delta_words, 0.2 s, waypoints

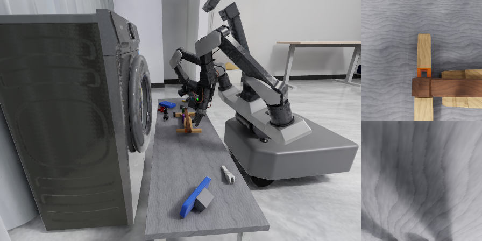R 111 456 1377, 25 72 -65, 93 2 38, 26. L 79 397 949, -26 96 5, -5 -7 100, 37. Camera 770, 0 37 93, 100 1 0

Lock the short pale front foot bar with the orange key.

R right 0 close 1 L right 0 open 1
